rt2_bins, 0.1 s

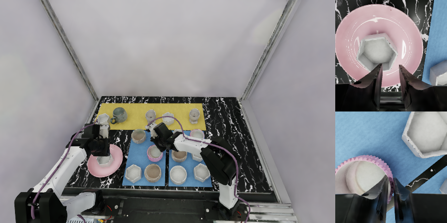R 313 31 55, 40 48 -78, 77 -63 0, 7. L 239 311 106, 45 0 -89, 1 -100 0, 24. Camera -121 -54 885, 65 4 -76, 4 -100 -2

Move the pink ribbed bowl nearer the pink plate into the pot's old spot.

0 128 128 128 128 128 128 255 128 128 128 128 128 128 183
